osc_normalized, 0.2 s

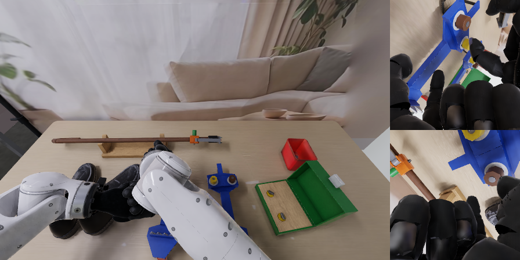R 445 102 128, -4 0 -100, -95 -30 4, 33, tips -16 -129 202, 4 -172 205, -4 -124 119, -5 -129 104, 21 -117 96. L 346 138 114, 18 -23 -96, 7 -97 25, 37, tips -22 135 204, 0 174 196, -4 128 108, 4 136 94, 15 128 80. Camera 161 -10 622, 70 1 -72, 0 -100 -1

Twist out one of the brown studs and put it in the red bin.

[-0.004, 0.004, 0.000, 0.000, 0.000, 0.000, 0.17, 0.000, 0.000, 0.000, 0.000, 0.000, 0.000, 0.000, 0.000, 0.000, 0.000, 0.000, 0.000, 0.000, 0.000, 0.000, -0.025, -0.056, -0.003, 0.001, -0.007, -0.040, 0.15, 0.000, 0.000, 0.000, 0.000, 0.000, 0.000, 0.000, 0.000, 0.000, 0.000, 0.000, 0.000, 0.000, 0.000, 0.000]
